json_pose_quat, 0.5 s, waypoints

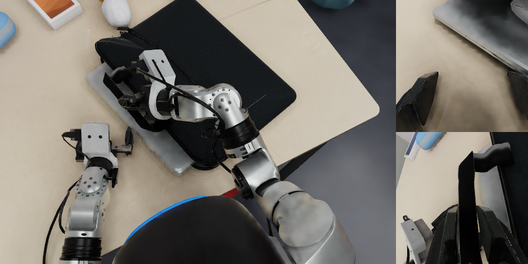R 387 -24 104, 65 55 -53, 15 -78 -61, 19. L 391 36 12, 80 -40 -44, -47 -88 -5, 78. Camera 50 1 695, 33 -18 -93, -48 -88 0
{"right": {"position": [0.387, -0.024, 0.104], "rotation": [0.332, -0.873, 0.046, -0.354], "gripper": 0.019}, "left": {"position": [0.391, 0.036, 0.012], "rotation": [0.107, 0.821, -0.220, 0.516], "gripper": 0.078}}

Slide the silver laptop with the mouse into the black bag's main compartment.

{"right": {"position": [0.384, -0.022, 0.141], "rotation": [0.339, -0.867, 0.014, -0.364], "gripper": 0.000}, "left": {"position": [0.408, -0.031, 0.024], "rotation": [0.179, 0.781, -0.266, 0.536], "gripper": 0.080}}
